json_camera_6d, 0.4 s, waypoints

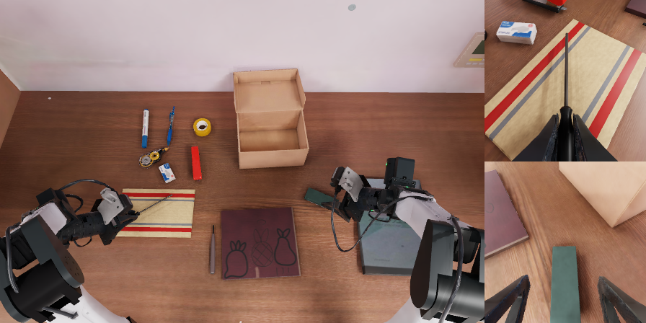R 233 89 918, -68 -3 74, 46 -80 39, 62. L -293 145 926, 64 -6 76, 56 72 -42, 13. Camera 921, -2 -46 -89
{"right": {"position": [0.233, 0.089, 0.918], "rotation": [-0.577, -0.603, -0.551, 0.459, -0.798, 0.392], "gripper": 0.062}, "left": {"position": [-0.293, 0.145, 0.926], "rotation": [0.523, -0.693, -0.496, 0.558, 0.718, -0.416], "gripper": 0.013}}

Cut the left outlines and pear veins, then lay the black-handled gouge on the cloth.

{"right": {"position": [0.236, 0.086, 0.923], "rotation": [-0.563, -0.610, -0.558, 0.453, -0.792, 0.409], "gripper": 0.062}, "left": {"position": [-0.295, 0.137, 0.925], "rotation": [0.485, -0.675, -0.556, 0.552, 0.729, -0.404], "gripper": 0.000}}
